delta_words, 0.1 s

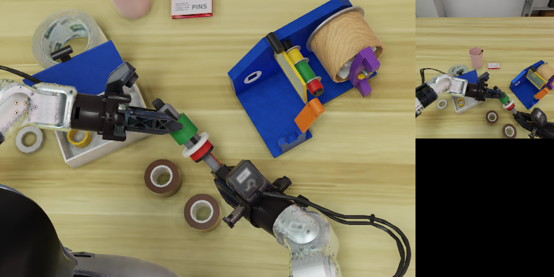R -94 820 207, -65 48 59, -70 -6 -71, 20. L -160 766 272, 94 35 -7, -28 85 44, 34. Camera 877, -14 94 31, 99 14 0

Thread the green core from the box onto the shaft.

R close 20 L right 6 down 5 near 7 tipaway 0 close 3
